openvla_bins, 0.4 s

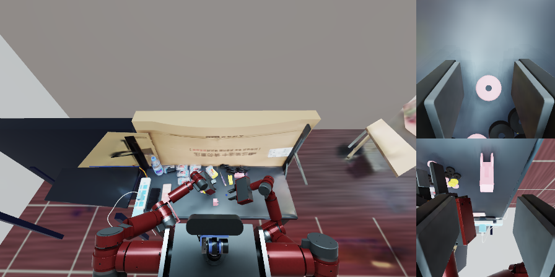R 145 362 1115, -68 47 56, -1 76 -65, 37. L 36 358 1295, 44 47 77, 33 71 -62, 34. Camera 1241, -2 -65 -76

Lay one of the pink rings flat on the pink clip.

128 128 128 128 128 128 118 129 130 130 128 128 128 112
